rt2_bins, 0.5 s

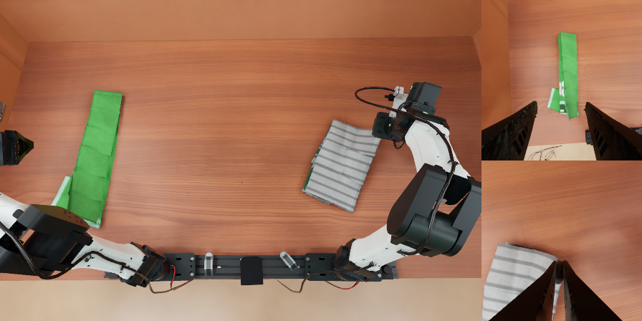R 380 -391 83, 40 -11 -91, -25 -97 1, 12. L 257 513 288, 45 -4 -89, -7 -100 1, 63. Camera 12 12 890, 32 1 -95, 0 -100 -1

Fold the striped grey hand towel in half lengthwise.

0 183 159 190 99 91 125 255 128 128 128 128 128 128 81
